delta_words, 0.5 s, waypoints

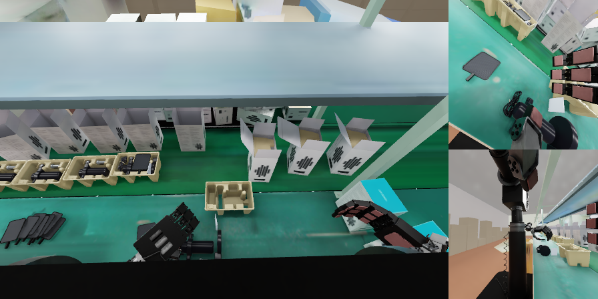R 486 632 126, -57 -79 23, -72 62 31, 117, tips -38 85 166, 67 207 224, 65 234 199, 64 254 167. L -164 809 199, 75 66 -1, -2 1 -100, 73, tips -27 -96 159, -13 -172 181, -20 -195 157, -18 -214 128. Base. Camera 938, 1 79 61, 100 -1 0

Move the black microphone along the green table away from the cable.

R left 4 up 9 near 2 tipleft 1t500500500r500500500 L right 0 close 1t500500500m500500500r500500500 B492479500
